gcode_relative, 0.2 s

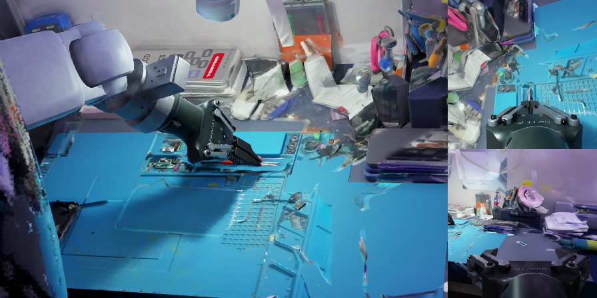R 424 -217 115, 95 16 -27, 17 -99 1, 102. L 707 165 23, 27 -49 -83, -95 0 -31, 3. Camera -114 -196 852, 67 33 -66, 24 -94 -23

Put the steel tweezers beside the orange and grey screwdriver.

T2 G91 G1 X0.1 Y0.1 Z-3.2 A0.0 B0.0 C0.0 S0.0
